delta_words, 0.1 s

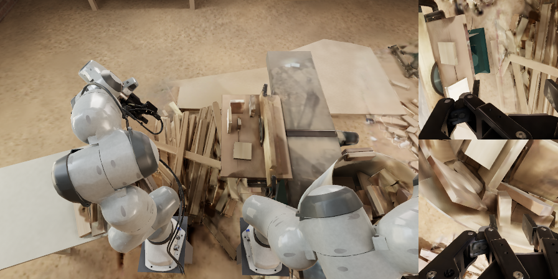R 707 732 179, 0 100 0, -44 0 90, 37. L -277 828 600, 52 85 -9, -84 53 16, 80. Camera 1127, -2 86 51, 100 2 0

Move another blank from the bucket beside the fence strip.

R down 27 away 1 tipaway 0 close 1 L tipaway 0 open 1
